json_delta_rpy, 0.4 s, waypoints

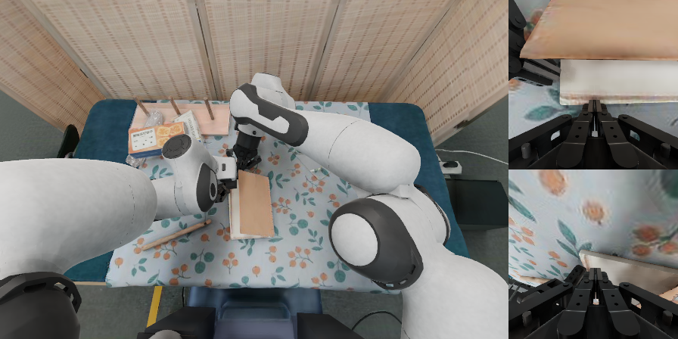R 549 80 50, -63 27 -73, -2 -94 -33, 1. L 491 122 27, 2 -20 -98, -99 -10 0, 1. Camera 254 3 766, 40 3 -92, 5 -100 -1

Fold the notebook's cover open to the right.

{"right": {"position": {"x": -11.0, "y": -14.4, "z": 5.5}, "rotation": {"roll": -2.8, "pitch": 0.3, "yaw": 1.4}, "grip": 0.00}, "left": {"position": {"x": -0.3, "y": 4.9, "z": -24.9}, "rotation": {"roll": 0.6, "pitch": 0.0, "yaw": 0.4}, "grip": 0.00}}
